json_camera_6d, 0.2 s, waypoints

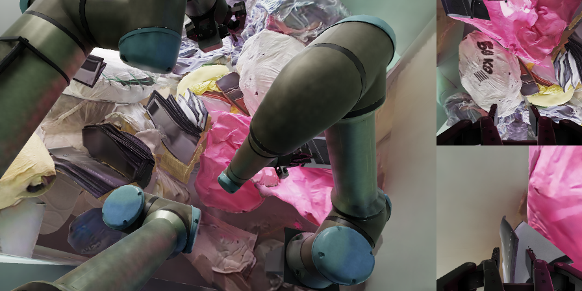R 390 53 825, 98 3 20, -18 54 82, 38. L 17 -275 503, 30 -7 95, -93 18 31, 46. Camera 867, -3 -54 -84
{"right": {"position": [0.390, 0.053, 0.825], "rotation": [0.086, 0.841, -0.534, -0.179, 0.540, 0.822], "gripper": 0.038}, "left": {"position": [0.017, -0.275, 0.503], "rotation": [0.190, 0.982, 0.008, -0.934, 0.178, 0.310], "gripper": 0.046}}

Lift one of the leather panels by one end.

{"right": {"position": [0.424, 0.053, 0.829], "rotation": [0.085, 0.841, -0.534, -0.178, 0.540, 0.823], "gripper": 0.038}, "left": {"position": [0.017, -0.275, 0.503], "rotation": [0.187, 0.982, 0.007, -0.936, 0.176, 0.304], "gripper": 0.046}}
